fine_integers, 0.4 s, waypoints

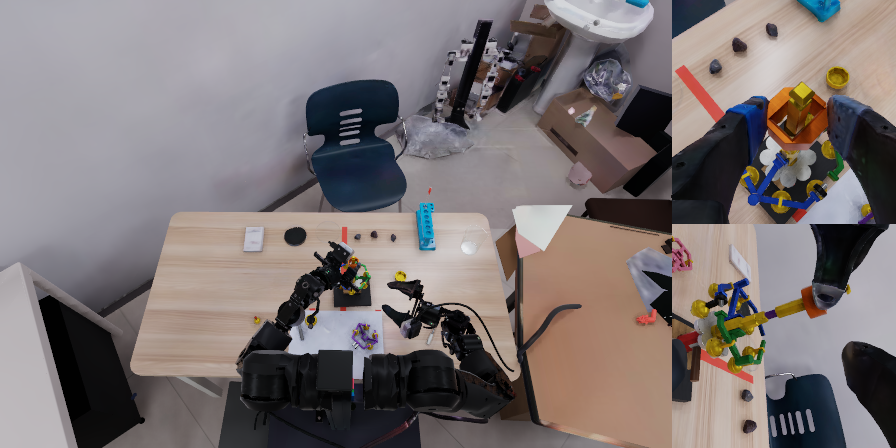R 271 -110 207, 44 90 -8, 39 -11 91, 80. L 367 -18 234, 64 -58 -50, -67 -74 0, 32. Camera -139 9 1249, 53 2 -85, 1 -100 -2
27146,-10961,20670,9638,20733,21164,7960,36658,-1817,23360,22866,-8751,13193,3170

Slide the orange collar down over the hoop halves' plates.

27146,-10946,20682,9644,20739,21160,8038,36609,-1741,22706,22887,-8782,13190,0
